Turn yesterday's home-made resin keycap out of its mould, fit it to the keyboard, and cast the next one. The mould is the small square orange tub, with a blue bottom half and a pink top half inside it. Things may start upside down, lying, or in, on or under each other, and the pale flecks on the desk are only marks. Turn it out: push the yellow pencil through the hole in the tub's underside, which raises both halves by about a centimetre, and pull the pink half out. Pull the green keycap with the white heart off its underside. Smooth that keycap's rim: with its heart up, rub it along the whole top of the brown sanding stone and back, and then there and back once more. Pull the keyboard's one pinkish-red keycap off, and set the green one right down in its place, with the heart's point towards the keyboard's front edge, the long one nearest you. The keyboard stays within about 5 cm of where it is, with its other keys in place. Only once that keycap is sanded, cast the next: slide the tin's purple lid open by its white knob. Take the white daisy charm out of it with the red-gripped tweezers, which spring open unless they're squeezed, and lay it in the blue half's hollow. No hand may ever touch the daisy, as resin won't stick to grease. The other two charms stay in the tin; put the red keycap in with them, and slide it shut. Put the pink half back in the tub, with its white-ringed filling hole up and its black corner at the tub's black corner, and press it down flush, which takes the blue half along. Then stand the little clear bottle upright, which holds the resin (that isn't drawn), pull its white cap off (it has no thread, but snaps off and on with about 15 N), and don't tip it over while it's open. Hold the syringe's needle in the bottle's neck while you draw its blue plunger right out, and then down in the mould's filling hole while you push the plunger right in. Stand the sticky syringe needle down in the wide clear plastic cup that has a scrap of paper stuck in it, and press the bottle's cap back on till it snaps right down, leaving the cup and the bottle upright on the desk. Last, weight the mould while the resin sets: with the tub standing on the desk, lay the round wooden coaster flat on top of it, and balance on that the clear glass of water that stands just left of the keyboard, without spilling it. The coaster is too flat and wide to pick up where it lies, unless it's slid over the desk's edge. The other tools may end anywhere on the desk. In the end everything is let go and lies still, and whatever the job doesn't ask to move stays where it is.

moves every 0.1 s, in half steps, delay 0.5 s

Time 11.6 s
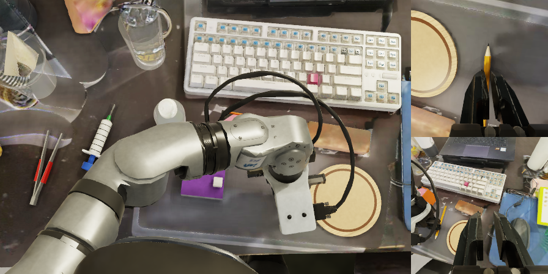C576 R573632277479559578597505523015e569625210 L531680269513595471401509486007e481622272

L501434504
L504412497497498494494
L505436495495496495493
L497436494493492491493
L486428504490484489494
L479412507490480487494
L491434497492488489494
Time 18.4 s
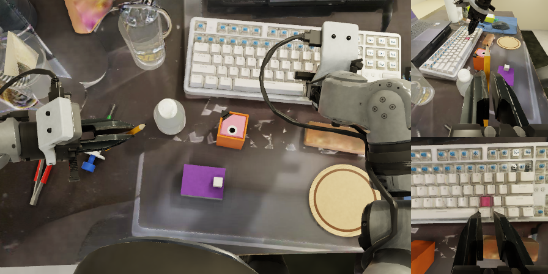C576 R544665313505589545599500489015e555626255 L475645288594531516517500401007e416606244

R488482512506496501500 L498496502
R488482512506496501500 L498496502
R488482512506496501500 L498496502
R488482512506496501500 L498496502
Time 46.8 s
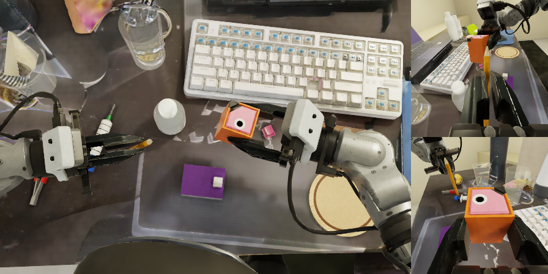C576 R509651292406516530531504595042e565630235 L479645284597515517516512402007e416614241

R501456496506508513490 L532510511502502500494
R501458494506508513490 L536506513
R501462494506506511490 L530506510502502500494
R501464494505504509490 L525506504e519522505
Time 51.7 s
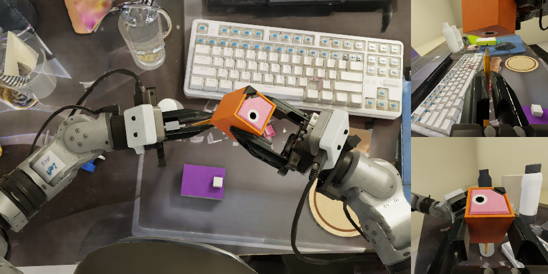C576 R510628290413487548547510588042e567630224 L503648293599506515514519403007e429633251

R495530497489498494490 L514458498504502489494
R495534497487498492490 L516448498506502485494
R493532495487496494490 L516446496508502485494
R493532495487496494490 L515446494508504485494
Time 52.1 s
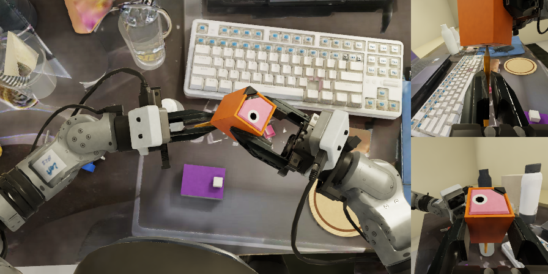C576 R510628290413487548547510588042e567630224 L505645292599507514513520403007e428632251

R493532495487496494490 L513448494510504484494
R493534493487496494490 L513450494510506484494
R493526495489498496490 L509460495508504487494
R493520495491498497490 L508468497506504489494
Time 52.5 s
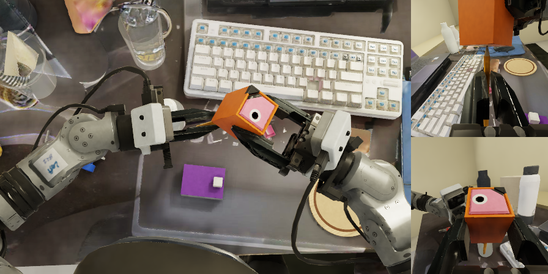C576 R511628290414487549548509587042e567630224 L506645292598509515513518403007e428631252

R493518495493498497490 L508472497504502489494
R493516497494498499490 L506478497505502491494
R493512497494496499490 L504482497503502493494
R493510497496496499490 L502488498
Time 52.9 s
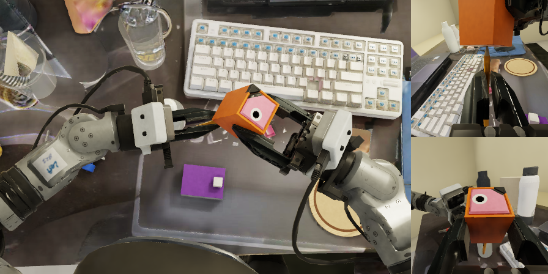C576 R511627290414486549548509587042e567630224 L506644292598510516514518403007e428631252

R493508497 L500494498501502496494
R496506499498498498490 L500494498
R496506499 L502494498
R496506499 L502492500
R496506499 L502492500
R496508499 L502492500
R496508499 L502494500
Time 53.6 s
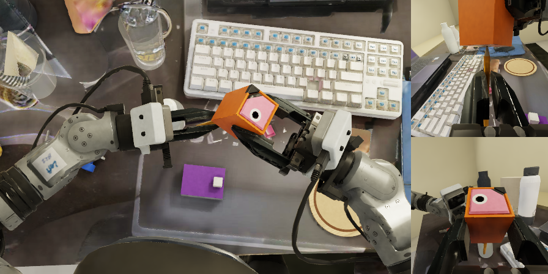C576 R510627290414486549548509587042e567630224 L506644292598509515513519403007e428631252

R496508501 L502494500
R496508499 L502492500
R496508499 L502492500
R496508499 L502494500
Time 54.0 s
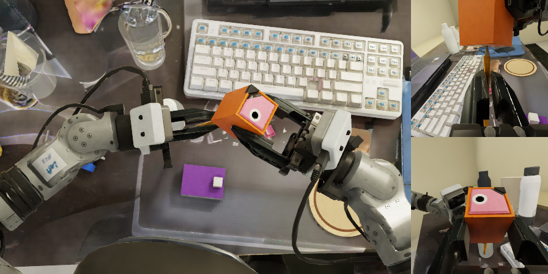C576 R510627290414486549548509587042e567630224 L506644292598508515513519403007e428631252

R496506499 L502494500
R496508499 L502492500
R498506498 L502492498
R496506499 L502492500
R496506499 L502492500
R498506498 L502492500
R498506498 L502492500
R498506498 L502492500
R496506499 L502492498
R496506499 L502494498
R498506498 L502494500
R498506498 L502494500
R498506498 L502494498
R498506498 L502494498
R498506498 L502494500
R498506498 L502494500
R498506500 L500492500501500496494
R498504500 L500490500505502491494
R498504500 L506476499506504489494
L510464498508504487494
L514452496510504486494
R498504500 L519442495510504484494
R498508498 L519444493510504484494
R496512499494498499490 L517448491508506485494
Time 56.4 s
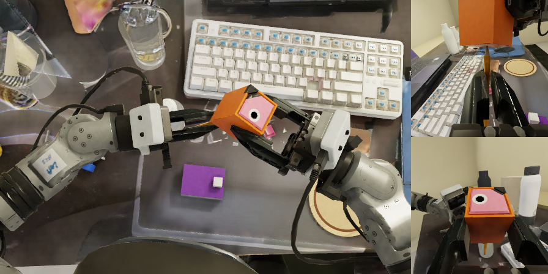C576 R510628290414486549548510587042e567630224 L505644292599507515513518403007e428631252

R495514497494498499490 L513454490508506487494
R495516497493498497490 L511458490508506487494
R495516497493498497490 L505480493505504493494
R493516497493498497490 L501496494502502498494
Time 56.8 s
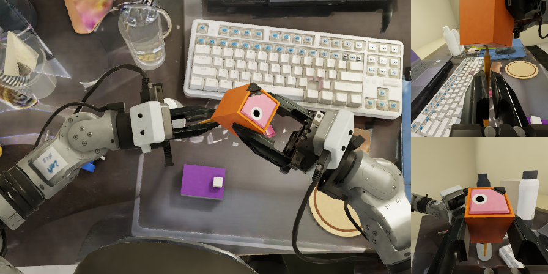C576 R511626290414484549548508587042e567630224 L506643292599506516514519403007e428631252

R493522495491496495490 L497510494499502504494
R493528495489496496490 L493522497497500507494
R493532493487496494490 L496516499
R495534495489498494490 L498508498
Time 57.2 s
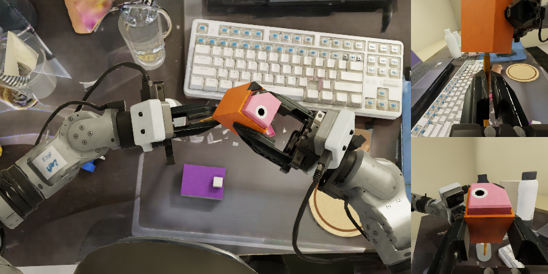C576 R511626290414484549549508587042e567630224 L507640292599505516515520403007e428631252

R497532494489498494490
R497532494489498494490 L502494502
R497528494491498495490 L503492504
R499526494491498495490 L503490504
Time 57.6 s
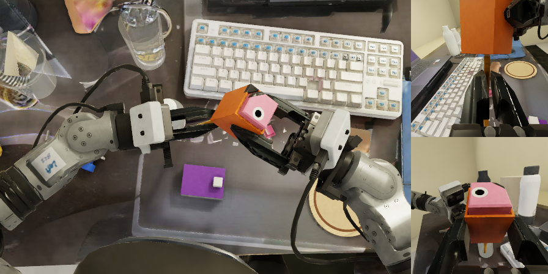C576 R510628290414487549548510587042e567630224 L506643292599508515514519403007e428631252

R499522494493498495490 L503486504
R499520496493498497490 L503484504503500495494
R499510496496498499490 L503484504503500495494
R500502498498498500490 L503484504503500495494
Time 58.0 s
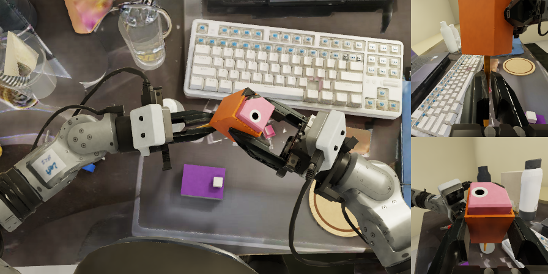C576 R510630290413490549548512587042e567630224 L505645291598510515513517402007e428631251

R502496498500498502490 L503484504505498493494
L503484504505498493494
R502494500502500502490 L503486504503498495494
R500490502502500502490 L503488504
R500486502505500503490 L503490504
R500484502505500503490 L500492502
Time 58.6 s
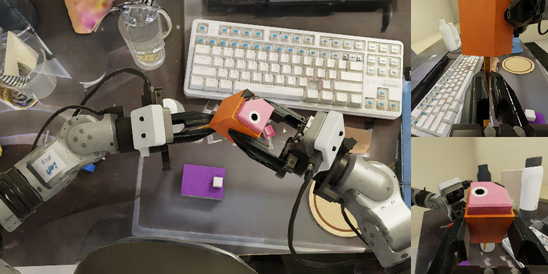C576 R510631290413491549548512587042e567630224 L505646291598511514513517402007e428631251

R500486500 L500494502
R500488500 L500494502
R500490500
R500492500
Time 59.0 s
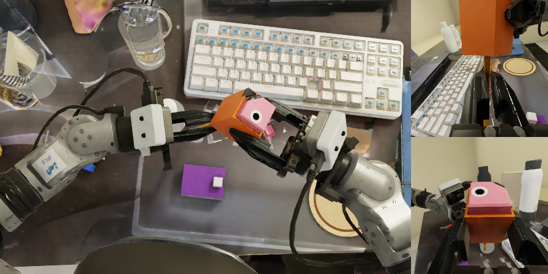C576 R510630290413489549548511587042e567630224 L506644291598509515513518403007e428631252

R500492500
R500492500
R500492500
R498494500
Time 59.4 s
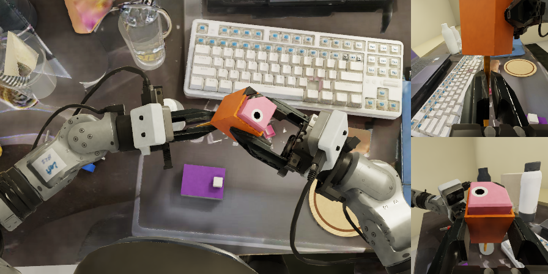C576 R510629290414488549548511587042e567630224 L506644292598509515514519403007e428631252

R498494500
R500494500
R500494500
R500496500
R500496500
R500496500
R500496500
R498496500
R500496500
R500496500
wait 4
L500498500503502495494
L500494500505504491494
L506480499506504489494
L510468497508504489494
R498504498 L515456494508504487494
R498506498 L519446491510506484494
R498512498 L519450489508506487494
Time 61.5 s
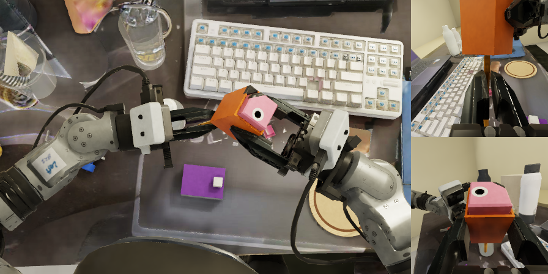C576 R510628290414487549548510587042e567630224 L506643292599506515514519403007e428631252

R495516497494498499490 L516458487508506489494
R493518495493498497490 L512464488506506489494
R493520495491498497490 L510468488506506489494
R493522495491496497490 L504486489503504495494
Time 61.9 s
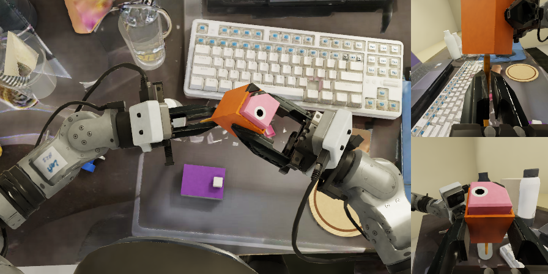C576 R511626290414485549548508587042e567630224 L506641292599503515514520403007e429632252

R493522495491496497490 L499504492500504502494
R493532493487496494490 L495522493497502507494
R493540493485496492490 L491538495494500511494
R493546493484498490490 L493530495495500509494
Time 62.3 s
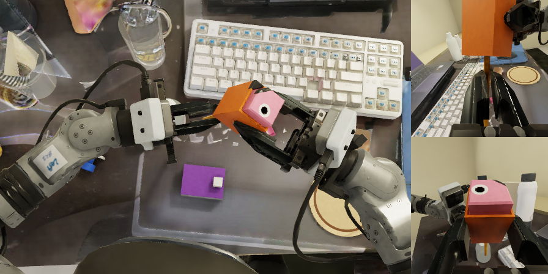C576 R511625291415483549549507587042e567630224 L507639293599503516515521403007e428631252

R495544493485498492490 L496516499
R495544493485498492490 L498508500
R497546492485498492490
R497540492487498492490
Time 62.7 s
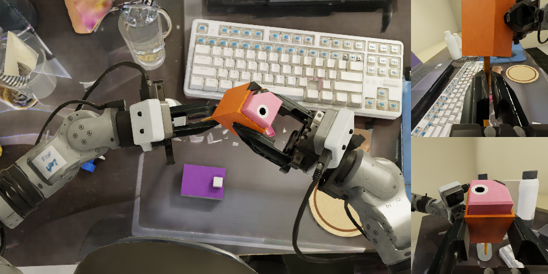C576 R510627290414485549548509587042e567630224 L506640292599505515514520403007e428631252

R497534492489498494490 L502494502
R499530494489498494490 L502490502
R499528494491498495490 L502490502
R499516494493498497490 L502490502
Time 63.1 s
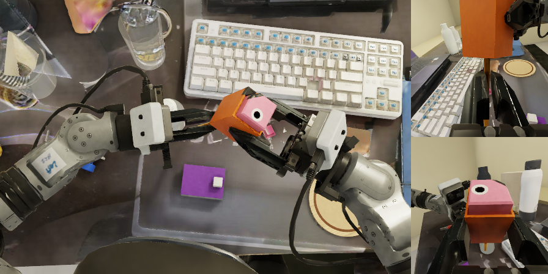C576 R510630290413490549548512587042e567630224 L506644291599509515513518402007e428631252

R499506496498498500490 L502488502
R500502498500498500490 L502488502
R500502498 L502488502
R500498498500500502490 L502490502
R502494500 L502492502
R502490500503500504490 L500492502
R502488500505500503490 L500494502
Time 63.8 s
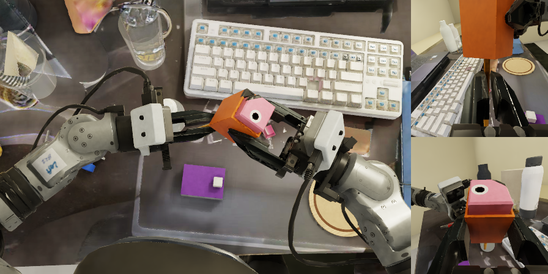C576 R510631290413491549548512587042e567630224 L505645291598510515513517402007e428631252

R500486500505500505490
R500490502
R500492500
R500494500 L500504500
